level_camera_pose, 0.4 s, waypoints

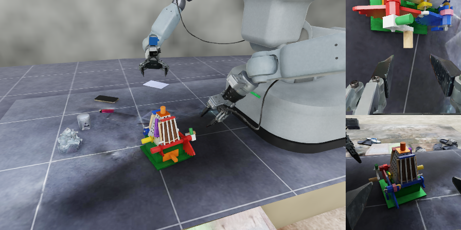R -83 322 969, 12 30 -95, -99 -7 -15, 101. L 131 437 756, -54 81 23, -45 -50 74, 47. Camera 584, 0 48 88, 100 0 0
R479580492512530405401493485101 L533609439446581523455450574047

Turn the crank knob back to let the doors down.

L534606439446581523456449574050
